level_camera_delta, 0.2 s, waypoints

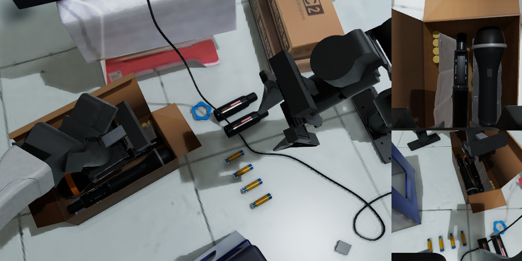R 138 588 228, -71 67 -22, -29 1 96, 74. L -207 726 205, 16 94 29, 51 17 -84, 37. Camera 813, 0 93 36, 100 0 0

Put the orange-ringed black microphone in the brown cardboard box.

R500500500 L494439488506501497501
